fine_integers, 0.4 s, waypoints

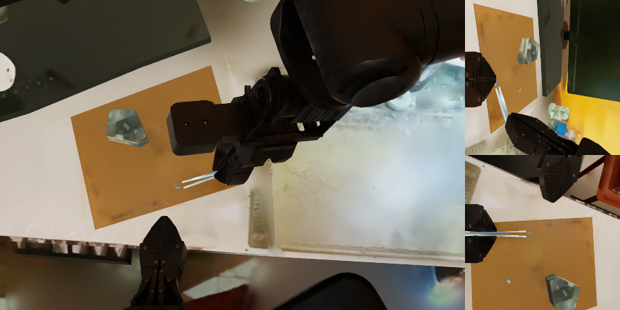R 360 -61 41, 8 30 -95, 97 -25 0, 5. L 322 50 38, 83 -44 -34, -43 -90 12, 0. Camera 174 23 750, 27 -14 -95, -46 -89 0
36041,-6136,4056,-23155,-17862,-3761,547,32193,5018,3820,22862,-4174,15503,0

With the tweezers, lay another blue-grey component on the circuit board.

36322,-5421,3652,-23203,-17831,-3745,440,32211,5016,3834,22867,-4175,15497,0
